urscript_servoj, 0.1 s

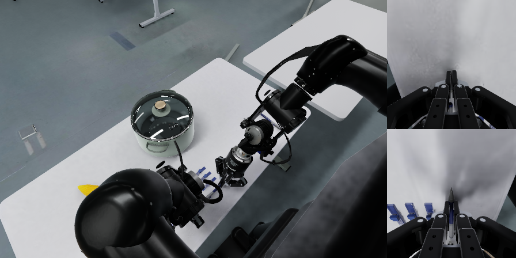R joints 83 -4 -38 82 83 -15 -8, 286 -19 17, -1 38 -93, -100 -1 0, 8. L joints -90 3 46 -85 -85 27 8, 286 142 15, 0 0 -100, 100 2 0, 5. Camera 166 219 725, 43 -36 -83, -64 -77 0
servoj([1.4547, -0.0702, -0.6669, 1.4377, 1.4529, -0.2637, -0.1316]) # right
rq_move(231) # right
servoj([-1.5764, 0.0509, 0.8039, -1.4834, -1.4748, 0.4797, 0.1357]) # left
rq_move(241) # left

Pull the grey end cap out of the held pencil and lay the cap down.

servoj([1.4570, -0.0640, -0.6592, 1.4374, 1.4486, -0.2828, -0.1279]) # right
rq_move(255) # right
servoj([-1.5748, 0.0558, 0.8113, -1.4853, -1.4701, 0.4786, 0.1404]) # left
rq_move(255) # left
